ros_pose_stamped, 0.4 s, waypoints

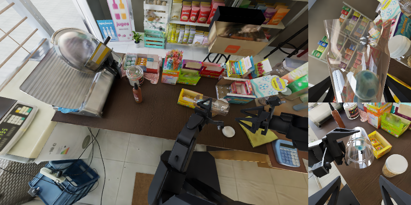R 314 5 300, 48 61 -63, 66 -72 -21, 65. L 394 98 238, 76 -65 2, -31 -39 -87, 71. Camera 154 397 755, 43 -1 -90, 1 -100 2
right_pose: {position: {x: 0.3144, y: 0.0055, z: 0.3004}, orientation: {x: -0.856, y: -0.284, z: -0.360, w: 0.239}}
right_gripper: {position: 0.0649}
left_pose: {position: {x: 0.3942, y: 0.0976, z: 0.2382}, orientation: {x: -0.445, y: 0.538, z: -0.705, w: 0.122}}
left_gripper: {position: 0.0706}

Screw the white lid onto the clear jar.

right_pose: {position: {x: 0.3054, y: -0.0628, z: 0.2157}, orientation: {x: -0.882, y: -0.412, z: -0.192, w: 0.122}}
right_gripper: {position: 0.0997}
left_pose: {position: {x: 0.3941, y: 0.0975, z: 0.2381}, orientation: {x: -0.445, y: 0.539, z: -0.705, w: 0.122}}
left_gripper: {position: 0.0301}
